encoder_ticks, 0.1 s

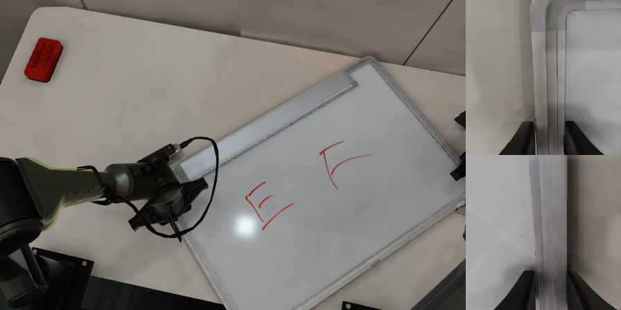R joints -23 131 -99 -1 61 -67, 407 -485 23, -3 1 -100, 69 -72 -3, 18. L joints -48 105 -46 -1 37 -90, 183 106 22, -2 1 -100, 69 -72 -2, 18. Camera 6 -56 923, 34 7 -94, 21 -98 0
1784,3541,923,2041,2739,1283,18,1506,3239,1530,2035,2468,1026,18

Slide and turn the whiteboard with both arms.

1823,3559,874,2041,2758,1272,6,1475,3196,1583,2034,2450,945,11
